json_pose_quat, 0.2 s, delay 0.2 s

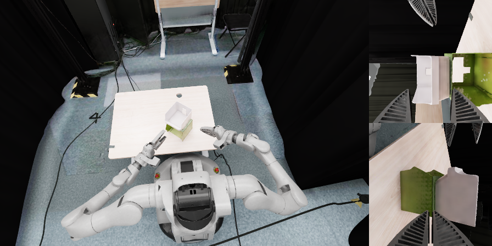R 452 -122 176, 57 68 -46, 29 35 89, 4. L 429 133 190, 77 -64 -4, -3 2 -100, 71. Camera -140 23 1300, 50 -3 -86, -9 -100 -2
{"right": {"position": [0.452, -0.122, 0.176], "rotation": [0.178, 0.291, 0.802, 0.490], "gripper": 0.004}, "left": {"position": [0.429, 0.133, 0.190], "rotation": [0.291, -0.307, 0.653, -0.629], "gripper": 0.071}}

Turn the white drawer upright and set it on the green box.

{"right": {"gripper": 0.006}, "left": {"position": [0.424, 0.133, 0.187], "rotation": [0.289, -0.310, 0.653, -0.628], "gripper": 0.073}}
